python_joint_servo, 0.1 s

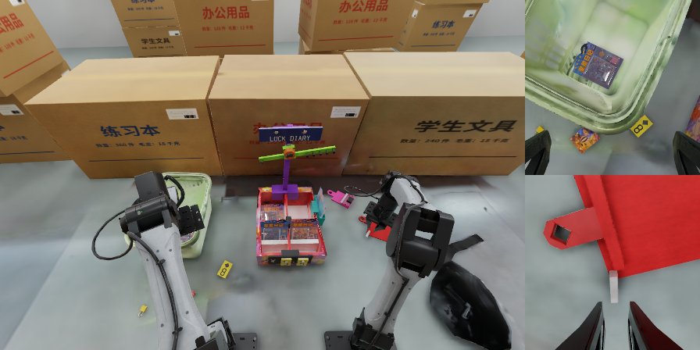R joints -22 119 94 -69 -1 18, 354 -343 60, -4 3 -100, -65 -76 1, 22. L joints 25 73 87 -78 1 2, 247 313 273, 42 17 -89, 38 -92 0, 95. Camera -71 69 822, 68 1 -73, -1 -100 -2
right.servo_j([-0.385, 2.074, 1.644, -1.196, -0.009, 0.318])
right.gripper.move(0.022)
left.servo_j([0.436, 1.267, 1.525, -1.362, 0.016, 0.038])
left.gripper.move(0.095)

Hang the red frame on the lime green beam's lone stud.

right.servo_j([-0.385, 2.033, 1.651, -1.193, -0.007, 0.310])
left.gripper.move(0.096)
